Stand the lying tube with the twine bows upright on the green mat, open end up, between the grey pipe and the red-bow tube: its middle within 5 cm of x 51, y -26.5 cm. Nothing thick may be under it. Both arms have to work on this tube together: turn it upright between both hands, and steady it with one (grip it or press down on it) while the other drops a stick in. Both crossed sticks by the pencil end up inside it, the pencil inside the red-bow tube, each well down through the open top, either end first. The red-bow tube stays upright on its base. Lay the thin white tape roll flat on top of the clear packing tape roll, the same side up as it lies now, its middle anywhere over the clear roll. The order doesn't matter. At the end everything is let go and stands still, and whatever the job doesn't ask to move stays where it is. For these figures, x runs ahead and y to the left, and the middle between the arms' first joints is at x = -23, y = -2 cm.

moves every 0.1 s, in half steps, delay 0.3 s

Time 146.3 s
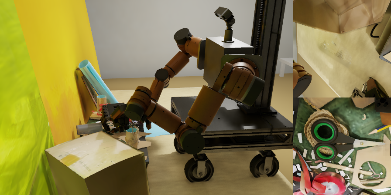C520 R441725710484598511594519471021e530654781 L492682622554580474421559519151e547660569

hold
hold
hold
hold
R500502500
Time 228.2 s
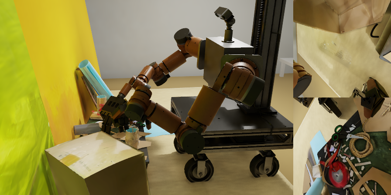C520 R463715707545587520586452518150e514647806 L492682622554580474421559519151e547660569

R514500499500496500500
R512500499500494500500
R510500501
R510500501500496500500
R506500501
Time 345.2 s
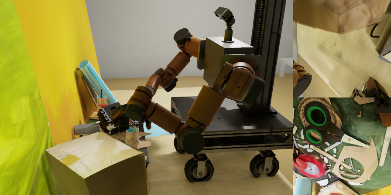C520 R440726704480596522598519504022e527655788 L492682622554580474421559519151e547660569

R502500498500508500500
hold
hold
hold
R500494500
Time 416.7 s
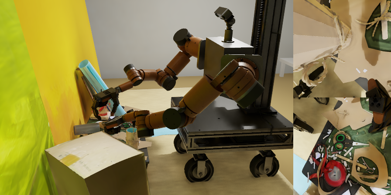C520 R438700714527593474592468480071e526661807 L471720682547588502412547506151e547648596

L489500511
L497500510
L501502506
L500504500
L502502502
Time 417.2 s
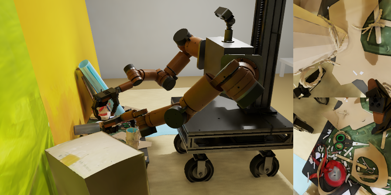C520 R438700714527593474592468480071e526661807 L468720683546589500411546506151e547645602

L504502498
L510500497
L509502491
L509504491
L505502494
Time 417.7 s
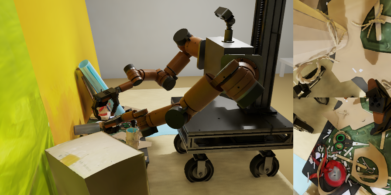C520 R438700714527593474592468480071e526661807 L469720684547588502412547506151e548645602

L505502494
L507500495
L507502495e487498472
L504502496e486494476
L505500494
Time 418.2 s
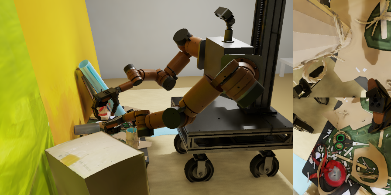C520 R438700714527593474592468480071e526661807 L472720682547588502412547506151e547648595

L505500494
L503500494
L504500496
L502500496
L502500498
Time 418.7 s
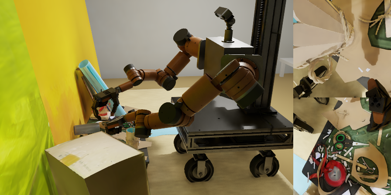C520 R438700714527593474592468480071e526661807 L473720681546589501412546506151e544647590

L504500498
L504500496
hold
L500500498
L502500498
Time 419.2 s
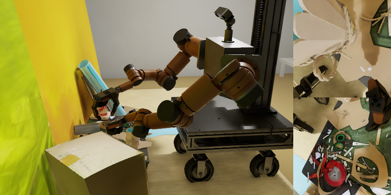C520 R438700714527593474592468480071e526661807 L475720681547588501412546506151e542647587

L504500496
L504500496
L502500496
Le510516497
Le512516501
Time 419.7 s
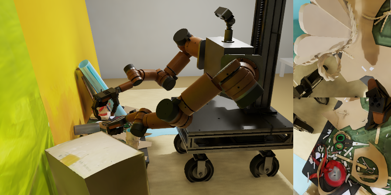C520 R438700714527593474592468480071e526661807 L476720680547589501412546506151e541646584

hold
hold
hold
hold
hold
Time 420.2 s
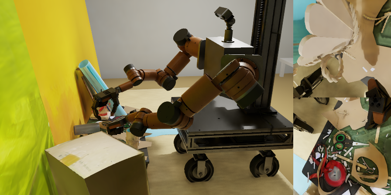C520 R438700714527593474592468480071e526661807 L476720680546589501411546506151e542648584

hold
L500498500
L500494500
L504494502
L508496505e520524504
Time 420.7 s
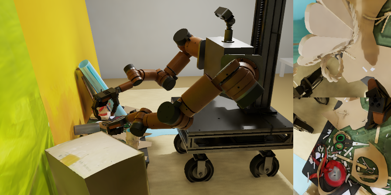C520 R438700714527593474592468480071e526661807 L476720680546589501411546506151e543648584

L509500507e529532511
L511502507
L506504505
L502508500
L502506500e519516512
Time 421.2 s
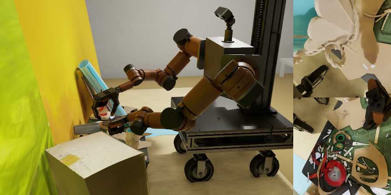C520 R438700714527593474592468480071e526661807 L477719681546589501411546506151e545651585

L500504500e521518514
L496502500
L488500497
L488500495
L491500493
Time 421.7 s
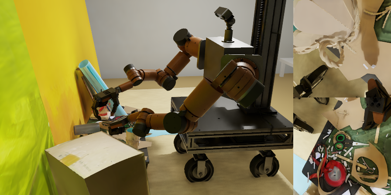C520 R438700714527593474592468480071e526661807 L478721681546589501411546506151e548653587

L493500489
L497498486
L493500489
L487502491
L500500500
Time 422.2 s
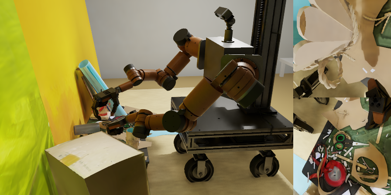C520 R438700714527593474592468480071e526661807 L475721679546589501411546506151e547652587

L500500500
L493504493
L500498500
L508500501
L508500503
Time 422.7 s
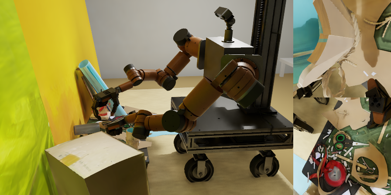C520 R438700714527593474592468480071e526661807 L474721678546589500411546506151e547652586

hold
hold
hold
L496500496
L491500491
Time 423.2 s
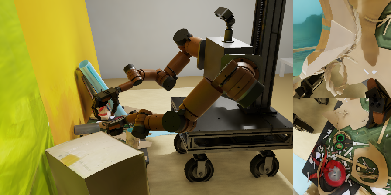C520 R438700714527593474592468480071e526661807 L475721678546589501411546506151e547652585

L487500491
L487500493
L486498497
L486498497
L486498499
L486498499
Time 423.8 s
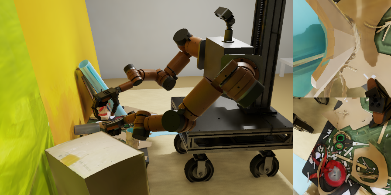C520 R438700714527593474592468480071e526661807 L472721676546589501411546506151e546652586

L488498501
L490500501
L496496502
L500490502
L494492501
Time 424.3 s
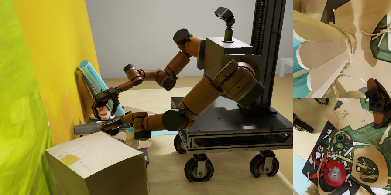C520 R438700714527593474592468480071e526661807 L469721676546589500411546506151e546650590

L488496503
L489498509
L491498509
L495500506
L500504504
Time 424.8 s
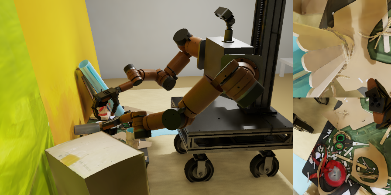C520 R438700714527593474592468480071e526661807 L467720676546589500411545506151e545648592

L502504502
hold
L504500500
L508500503
L508500501
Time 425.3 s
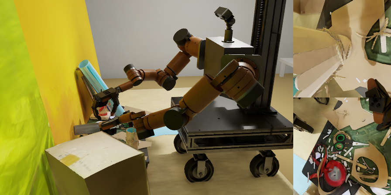C520 R438700714527593474592468480071e526661807 L466720677546589501411546506151e546647597

L508500501
L506502499
L506500499
L506500501
L504500500
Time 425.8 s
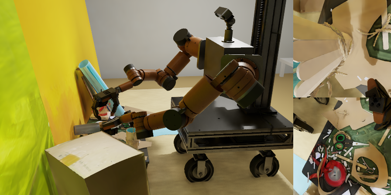C520 R438700714527593474592468480071e526661807 L468720677546589501411546506151e546648594

L504500500e493496487
L504500498e491496487
L504500498
L504500500
hold
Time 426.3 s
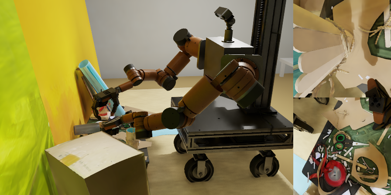C520 R438700714527593474592468480071e526661807 L469720678546589501411546506151e546649591

L504500500
L504500500
L504500498
L506500501
hold
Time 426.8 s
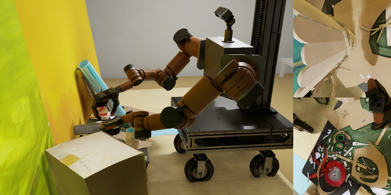C520 R438700714527593474592468480071e526661807 L470720678546589501411546506151e545649589

L504500500
hold
hold
hold
hold
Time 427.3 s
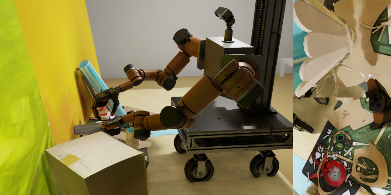C520 R438700714527593474592468480071e526661807 L472721678546589501411546506151e545649588

R510504501500500500515 L496498498
R522508500500500500515 L492498497
R516506500500500500505 L494500497
R514510497 L498500500
R520514498502500502500 L496500498
R524514499 L496500498
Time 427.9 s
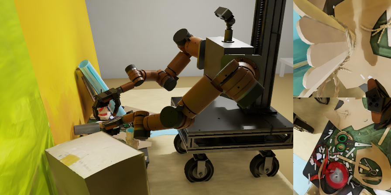C520 R441701714527593474593468480086e528663807 L470720677546589501411546506151e545649588

R516510498502498502500
R515512495 L496500500
R519516496502498502500 L494500497
R523518496 L496500498
R516512498502500502500
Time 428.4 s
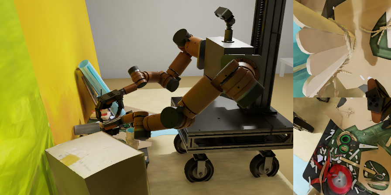C520 R445704714525593475593469480086e532666807 L469720677546589501411546506151e545649589

R513512495 L500496500
R513516493502498502500e502500502 L500494500
R513518495e500498504 L498496498
R510516499504500502500 L498496500
R508514497 L498494500
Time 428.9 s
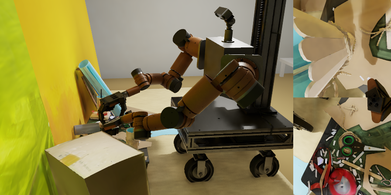C520 R450708713524594477594472481086e536668806 L469720676546589501412546506151e545649589

R509512495502498500500 L500492498502496500500
R506512497 L500494496502494498500
R504512496502500502500 L499496494500496500500
R504510496 L496494498502496500500
R504510496e491494505 L496498496500496498500
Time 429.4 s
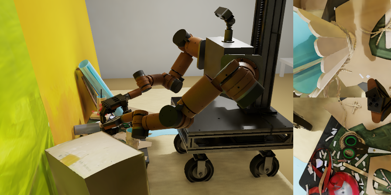C520 R452711712523595479594473481086e537668806 L469718676547588503412547505151e543648587

R502508498502498502500e487492509 L500498498502496498500
R500508500 L498498496502498500500
R500508498 L500500496502496498500
R502506498 L498498498502496498500
R502506498 L498500498500498500500
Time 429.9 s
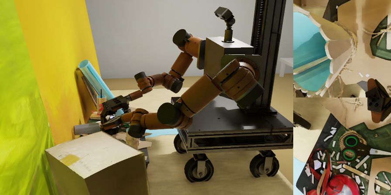C520 R453714711521596480595475481086e537668806 L469717675548588507412548502151e541647583

R500504498 L500500500
R500504500e490494503 L498498498500498500500
R500504500502500500500e487492505 L498498498502496498500e515520506
R500504500 L498500498502496498500e523528510
R500504498 L502502500504494496500
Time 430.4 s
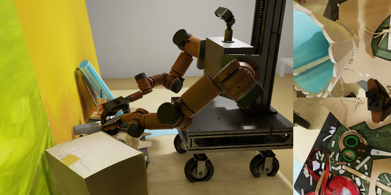C520 R453716710521596480595475481086e537668806 L468717675549587509413549500151e541647582

R500504498500500502500 L500500500502496498500
R500504498 L500500498500496498500
R500506498e492494503 L500500498502496498500e521522514
R500504498502498500500e488492503 L498500498502496498500e528526519
R498504500 L502502500504492496500
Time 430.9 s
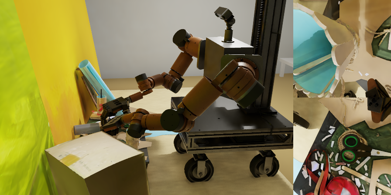C520 R453717710520596481595476481086e536667806 L468717675550586512414550498151e544651583

R498504500 L500500498502494498500
L501502494
L498502496e520514518
L498502496e520514518
L502502496
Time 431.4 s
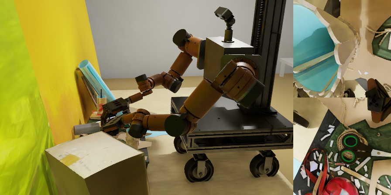C520 R453718710520596482596477482086e535666806 L468717675550585515414551496150e547654585

L500502496
L498502496
hold
hold
hold
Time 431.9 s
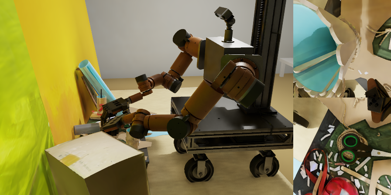C520 R453718710520596482596477482086e535666806 L468717674550585515414551496150e549655586

hold
hold
hold
R500502500 L500502500
R502504500 L500504498
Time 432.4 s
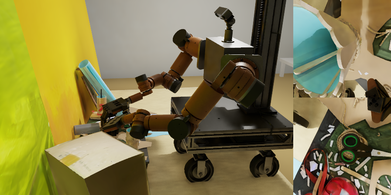C520 R453718710520596482596477482086e535666806 L468717674550585515414551496150e550656587

R502504500 L500504498
R502504500 L500504496e513508513
R500504502 L500504498e514508516
R500504502 L502506502
R500504500 L500504500
R500504500 L500504500
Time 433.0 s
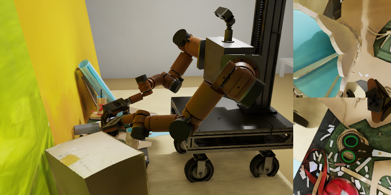C520 R453719710520596482596477482086e535667806 L468718673550585515414551496150e551656588

R500504500e490494503 L500506500
R500504500e487492505 L500504500
R500504502 L500504500
hold
hold
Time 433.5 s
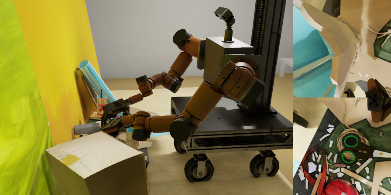C520 R453720710520596482595476482086e535666806 L468719674550585515414551496151e551656588

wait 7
R500502500
hold
hold
hold
hold
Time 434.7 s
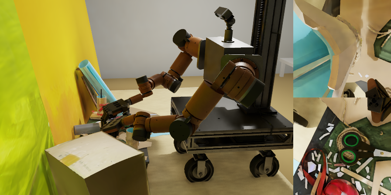C520 R453720710520596482596477482086e534666806 L468719674550585515414551496151e551656588

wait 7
R500502500
hold
hold
R500502500
hold
hold
hold
hold
hold
R506500499
R512500499
R512500497
R512500497
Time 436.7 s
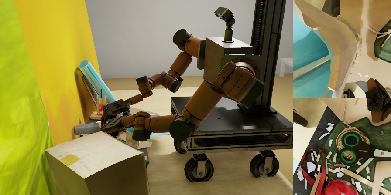C520 R454721710520596482596477482086e535666806 L468719674550585515414551496151e551656588

R514500497
R512500497
R506500499e494496503
R506500499e491494505
R508500499
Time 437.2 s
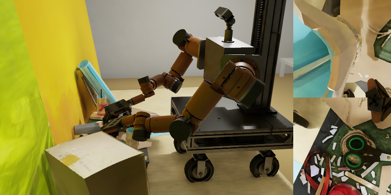C520 R457721710520596482596477482086e536667807 L468719674550585515414551496151e551656588

R508500497
R506500497
R506498497
R506498497
R506500497
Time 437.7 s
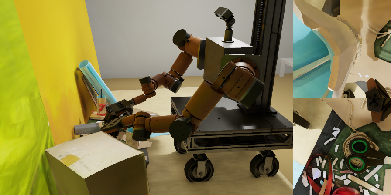C520 R459721709520596482595477482086e536667807 L468719674550585515414551496151e551656588

R506500499
R504500498
R504500498e492494503
R504500498e490494503
R502500498
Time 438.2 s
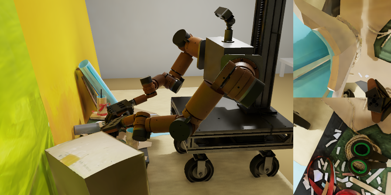C520 R460721708520596482596477482086e537667807 L468719674550585515414551496151e551656588

R504500498
R504498498
R504500498
R504500496
R504500496
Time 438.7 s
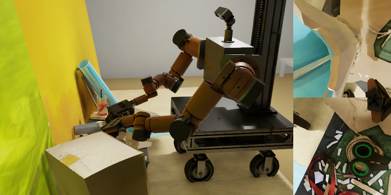C520 R462721708520596482596477482086e536667807 L468719674550585515414551496151e551656588

R504500498
R504500498
Re492494501
Re490494503
hold
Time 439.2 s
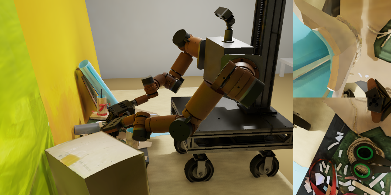C520 R463721708520596482595477482086e536667807 L468719674550585515414551496151e551656588

hold
hold
hold
hold
R498494502
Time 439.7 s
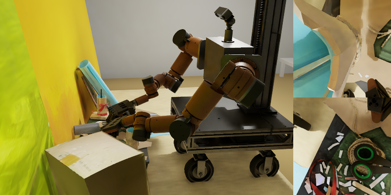C520 R463721707520596482596477482086e535666807 L468719674550585515414551496151e551656588

R496490502 L500498500
R487492507
R481494510
R479494510
R487496507
R489500507
